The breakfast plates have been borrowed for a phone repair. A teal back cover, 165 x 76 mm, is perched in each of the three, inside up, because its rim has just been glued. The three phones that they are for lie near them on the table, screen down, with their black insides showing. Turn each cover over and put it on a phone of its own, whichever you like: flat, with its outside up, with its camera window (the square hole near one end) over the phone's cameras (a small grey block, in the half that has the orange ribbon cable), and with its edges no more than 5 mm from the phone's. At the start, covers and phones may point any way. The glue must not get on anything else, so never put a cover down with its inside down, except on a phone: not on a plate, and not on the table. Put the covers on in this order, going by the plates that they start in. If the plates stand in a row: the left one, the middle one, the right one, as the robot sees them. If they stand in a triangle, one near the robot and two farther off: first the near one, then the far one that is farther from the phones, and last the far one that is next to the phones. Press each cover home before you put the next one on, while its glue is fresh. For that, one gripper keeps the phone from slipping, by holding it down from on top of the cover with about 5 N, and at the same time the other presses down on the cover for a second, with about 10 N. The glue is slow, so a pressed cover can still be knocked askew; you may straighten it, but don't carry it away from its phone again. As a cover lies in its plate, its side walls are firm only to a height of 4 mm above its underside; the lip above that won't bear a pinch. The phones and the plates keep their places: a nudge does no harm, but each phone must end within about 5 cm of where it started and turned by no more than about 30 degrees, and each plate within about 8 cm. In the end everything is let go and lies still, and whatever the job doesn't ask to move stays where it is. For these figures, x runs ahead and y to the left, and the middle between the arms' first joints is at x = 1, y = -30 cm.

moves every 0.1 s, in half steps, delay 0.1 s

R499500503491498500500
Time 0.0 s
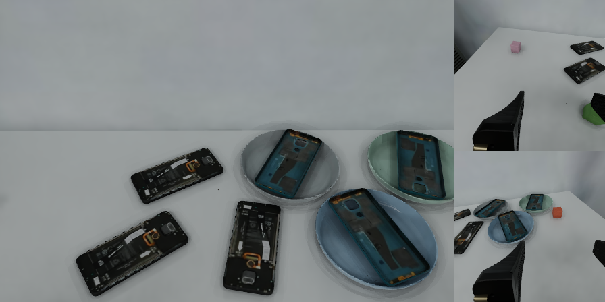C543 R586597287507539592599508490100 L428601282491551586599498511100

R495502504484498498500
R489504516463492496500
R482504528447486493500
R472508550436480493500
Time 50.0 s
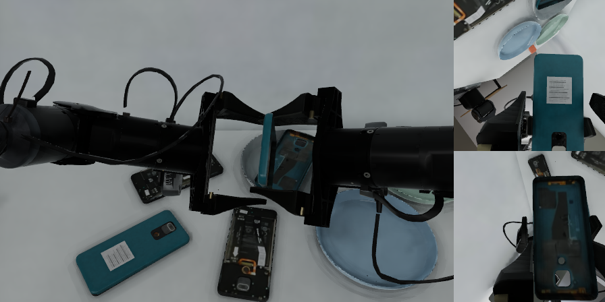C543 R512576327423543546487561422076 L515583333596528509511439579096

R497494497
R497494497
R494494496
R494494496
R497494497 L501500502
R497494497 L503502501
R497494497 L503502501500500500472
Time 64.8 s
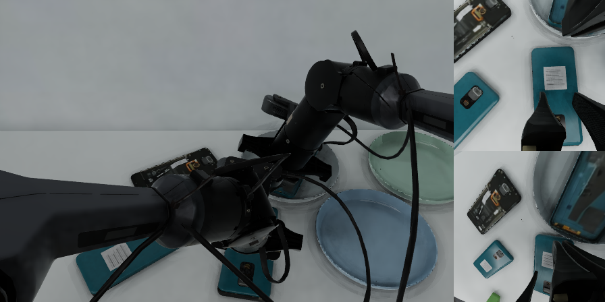C543 R517617350468594511593534487006 L511622329510590542596502474035

R478512479 L511486475510524493482
R481514482 L513486475508524494500
R484514483 L511486475508524494500
R489510490 L511492484507518495500
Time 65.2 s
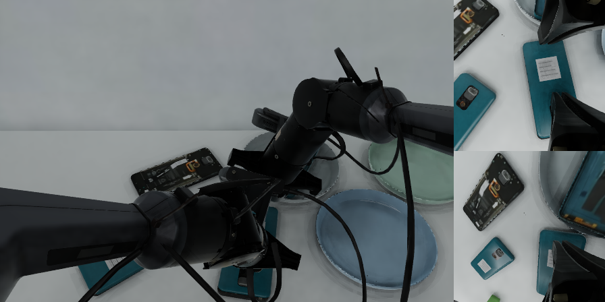C543 R513621346468594511593533487006 L511622324517588544593501462007

R493506494 L510496493507512495500
R497510497 L508498499505506496500
R499522498 L507500501
R499528498 L507502501
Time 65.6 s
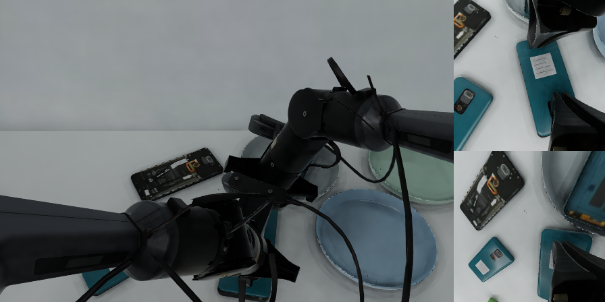C543 R512623346468594512593534487006 L512623323520587545590502456007

R499530498 L506506499
R501526493496500500500 L504514500
R502520490493500499500 L504524498
R507536482489500496500 L498528495496500500500
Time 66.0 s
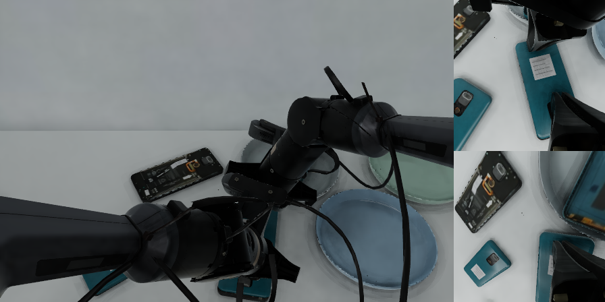C543 R512626346468594513593533488006 L512623323521587545590502456007

R510550474486500493500 L492528491495498502500
R510550474486500493500 L479546481491498508500
R512550473484500494500 L466570471485496515500
R512552473484500494500 L466568471485496515500
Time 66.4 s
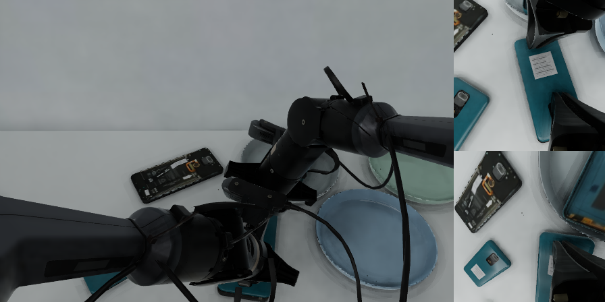C543 R512626346468594513593533488006 L512625323521587545590501456007

R511554471484500494500 L466568471485496515500
R511550471484500494500 L464568472485496515500
R510548474486500493500 L463570470485496515500
R510548474487500495500 L466568471485496515500
R509544476487500495500 L466566473485496515500
R510548474487500495500 L467562475487496515500
R512550473486500493500 L467562475487496515500
R512552473484500494500 L466564473486496513500
R511554471484500494500 L466566471485496515500
R512550473484500494500 L464568472485496515500
R510548474486500493500 L464570472485496515500
R510548474487500495500 L466568471485496515500
R509544476487500495500 L466566473485496515500
R510546474487500495500 L483534486492498508500
R512550473486500493500 L501502497499500498500
R505530482490500498500 L502488499
R499510492496500500500 L504474500499500498500
R499496494 L497454493
R499484494496502502500 L489434490
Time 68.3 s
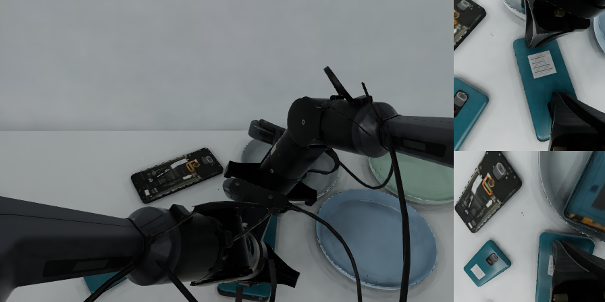C543 R512626346468594513593533488006 L512624322521587544589501455007

R504464485 L492442492
R510444478 L496466495
R509450481 L498488496
R507468486 L498494496
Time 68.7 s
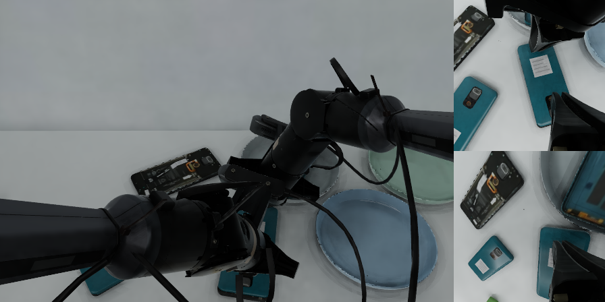C543 R513621345468594513593534488006 L511618322521587545589501455007

R505490491 L498494496
R505498491 L499494498
R505498491 L499494498
R505498491 L499494498
R506498493 L499492498
R504496494 L499494498
R504496494 L499494498
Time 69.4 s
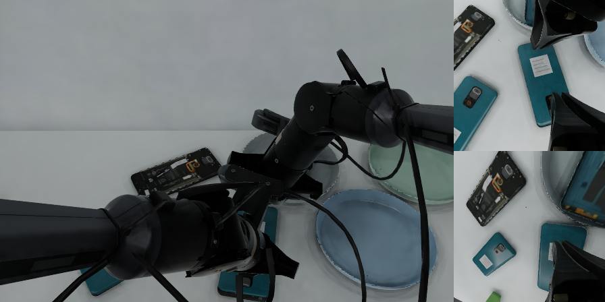C543 R513619344467594513593534487006 L511618321521587545589501455007

R504496494 L499492498
R504496494 L499492498
R504496494 L499494498
R504496494 L499494498
R502496495 L499494498
R500496496 L499494498
L499494498
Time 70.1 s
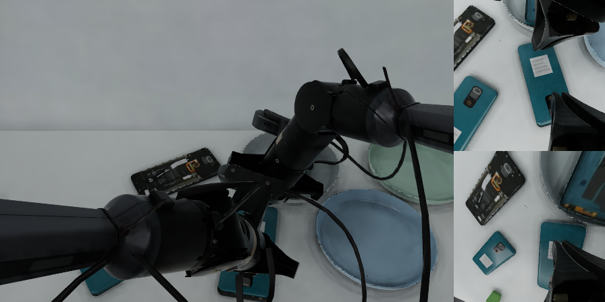C543 R513619343467594512593534487006 L511617321521587545589501455007

L499494498
L499494498
L499496498
hold
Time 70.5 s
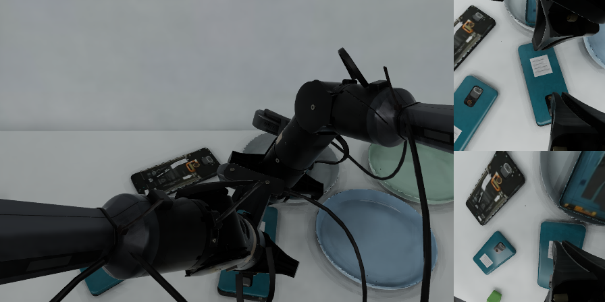C543 R513618343467594512593534487006 L511617321521587545590501456007

hold
hold
hold
R504498505 L500502500500498500540
R507496510 L499504503500496500540
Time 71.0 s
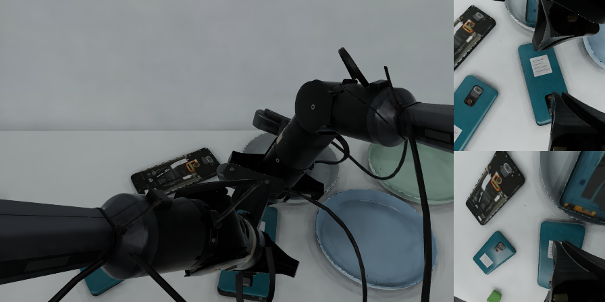C543 R513618343467594512593534487006 L511617321521587545590501456014

R510494518 L500506504497488499540
R515490529 L499510507496482500540
R515494530 L500516509494478501539
R513500525 L501518513494474501523
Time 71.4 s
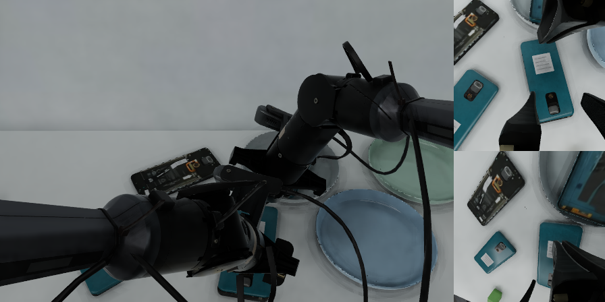C543 R514617345467594512593534487006 L510617321519588544592499462077

R506504515 L502520514495472502507
R502504510 L500520515495470502500
R500504511 L502518514495476502500
R500502511 L501516513496480502500
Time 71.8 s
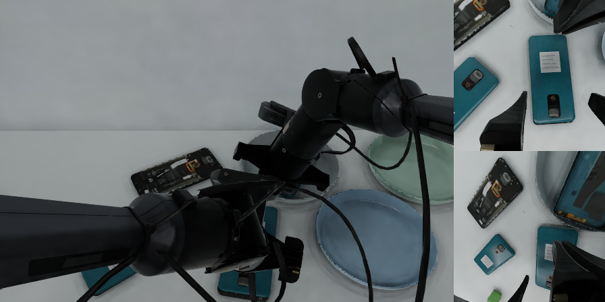C543 R516617346468594511593534486006 L510620322512590543597499476092

R500502511 L502522510498488501500
R501504508 L503530507500494500500
R501504508 L503534507
R501504508 L505532507
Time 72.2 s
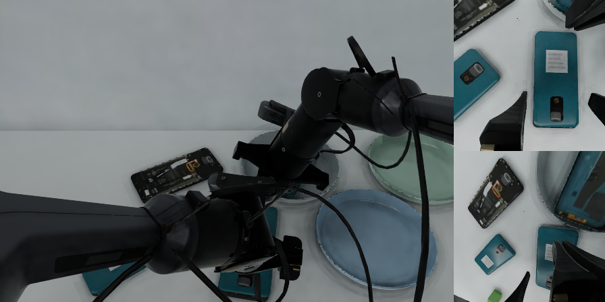C543 R515616346467594511593534487006 L509623323508590542599499483092

R501504508 L507528506
R501504508 L504524505
R501504508 L506518504
R501504508 L503514503
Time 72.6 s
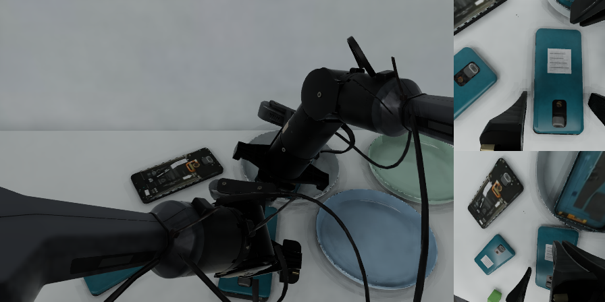C543 R515617346468594511593534487006 L510625323508590543599499483092

R501502506 L503512503
L503510503
L503510503
L503510503
L503510503
L503510503
L503510503
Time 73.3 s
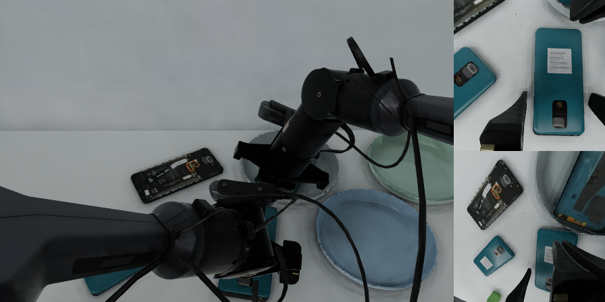C543 R516617347468594512593534487006 L510626323508590543599499483092

L501508502
hold
hold
hold
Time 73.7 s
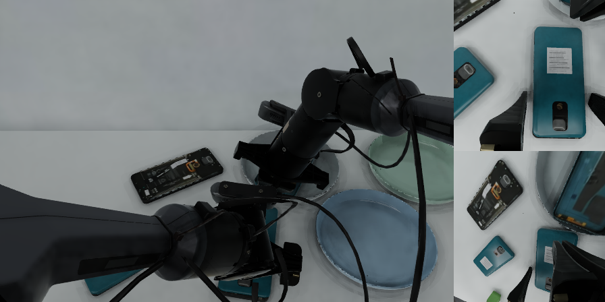C543 R516617347468594512593534487006 L510627323508590543598499482092

L500500500500500500476
L500500500500500500476
L500502500498500501487
L500502500498498501492
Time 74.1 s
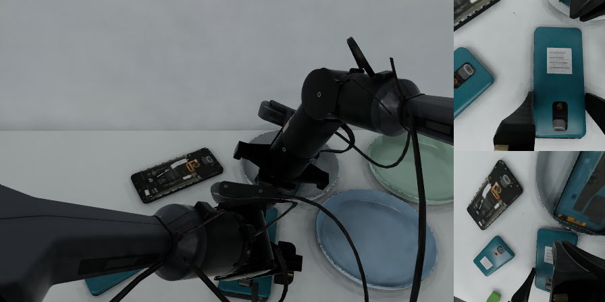C543 R516617347468594512593534487006 L510627323508590543598499482076

L500500500500500500492
L498500501500498500492
L500500500
hold
L500498500
L499494498
L498494496
L498496495
L498496495
L497496493
L497498493
L498498495
L498498496
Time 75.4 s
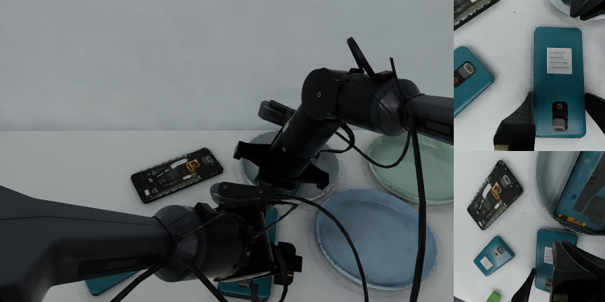C543 R516617347468594512593534487006 L510627323508590543598499483076

L498498495
L498498496
L498498496
L499498494
L498498496
L498498496
L498498496
L498498496
L498498496
L498498496
L498498496
L498498496
hold
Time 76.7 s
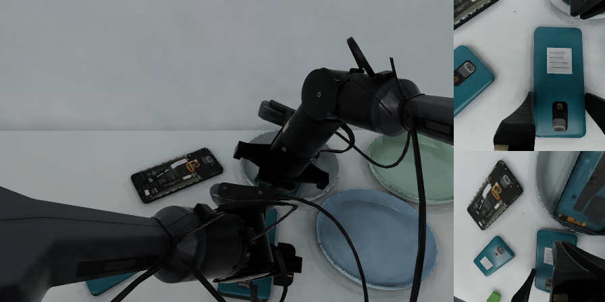C543 R516617347468594512593534487006 L510627323508590543598499483076

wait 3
L499498498
L499496498
L498496496
L500496496
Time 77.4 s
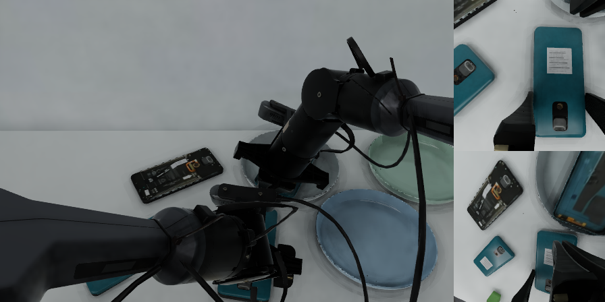C543 R516617347468594512593534487006 L510627322508590543598499482076

L501496497
hold
hold
hold
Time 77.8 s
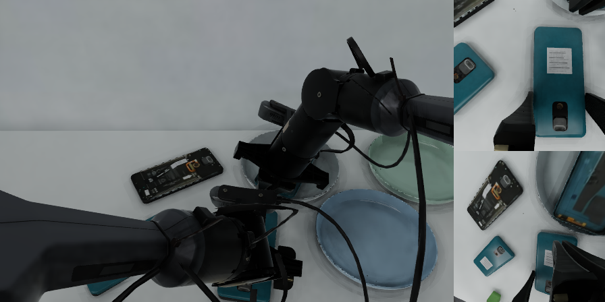C543 R516617347468594512593534487006 L510627321508590543598499482076

hold
hold
hold
hold
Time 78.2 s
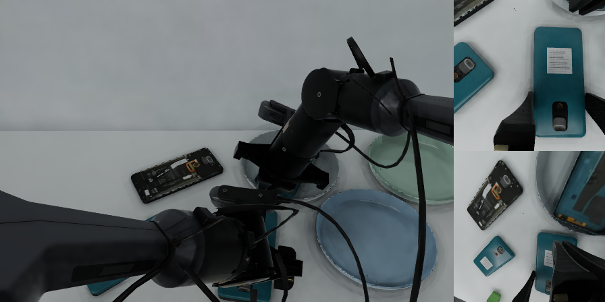C543 R516617347468594512593534487006 L510627321509590543598499482076

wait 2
L499496503
L499492503
L499494503
L500496500
L499498498
L498500496
